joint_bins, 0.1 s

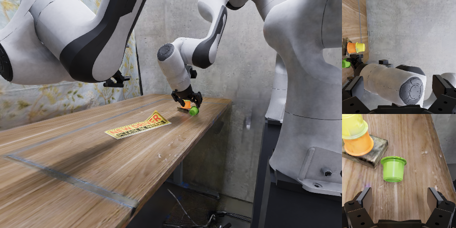R joints 0 31 38 -123 -50 101 120, 405 -91 69, -6 -70 -71, -100 7 1, 68. L joints 63 32 -36 -117 -55 85 4, 500 260 264, 2 -100 1, 1 1 100, 85. Camera 119 753 254, 41 -88 -25, -91 -42 0

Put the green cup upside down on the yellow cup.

129 128 127 128 128 128 129 205 128 128 128 128 128 128 128 255
